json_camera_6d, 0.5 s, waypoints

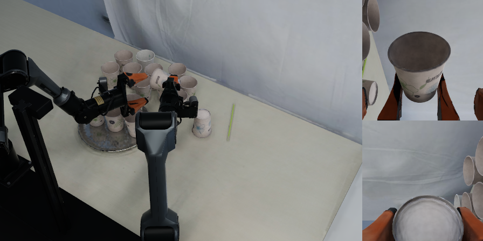R -24 -115 1526, 13 -69 71, -3 71 70, 55. L -123 -102 1506, 85 -35 39, 2 -71 -70, 96. Camera 1215, 0 -69 -72
{"right": {"position": [-0.024, -0.115, 1.526], "rotation": [0.991, 0.109, -0.074, -0.026, 0.714, 0.699], "gripper": 0.055}, "left": {"position": [-0.123, -0.102, 1.506], "rotation": [-0.522, -0.605, 0.601, 0.022, -0.715, -0.699], "gripper": 0.096}}

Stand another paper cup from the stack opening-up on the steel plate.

{"right": {"position": [-0.024, -0.115, 1.526], "rotation": [0.991, 0.108, -0.073, -0.027, 0.715, 0.699], "gripper": 0.048}, "left": {"position": [-0.071, -0.127, 1.535], "rotation": [-0.519, -0.609, 0.600, 0.026, -0.713, -0.701], "gripper": 0.096}}
